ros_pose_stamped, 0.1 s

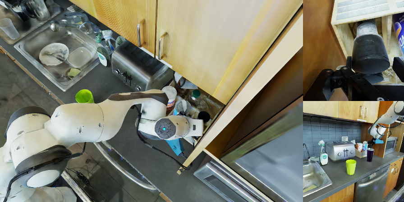R 674 -264 276, 59 -13 -80, 23 97 1, 69. Camera 276 -331 1181, 35 30 -89, 66 -75 1
pose: {position: {x: 0.6735, y: -0.2644, z: 0.2760}, orientation: {x: 0.112, y: 0.942, z: -0.033, w: 0.315}}
gripper: {position: 0.0686}

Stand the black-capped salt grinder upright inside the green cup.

pose: {position: {x: 0.6748, y: -0.2688, z: 0.2740}, orientation: {x: 0.114, y: 0.939, z: -0.043, w: 0.320}}
gripper: {position: 0.0680}
